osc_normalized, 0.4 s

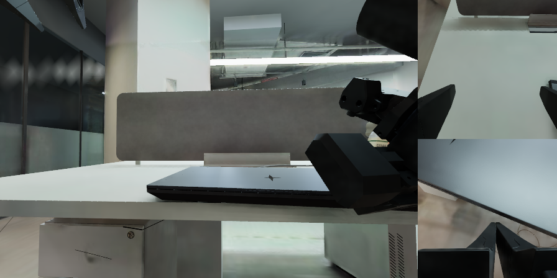R 211 -171 11, 69 21 -69, 30 -95 1, 0. L 355 302 320, 78 -2 -63, -2 -100 1, 86. Camera -49 -17 77, 100 7 4, 7 -100 -1

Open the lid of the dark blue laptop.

[0.033, -0.004, 0.007, 0.003, 0.004, -0.028, 1.00, 0.000, 0.000, 0.000, 0.000, 0.000, 0.000, -1.00]
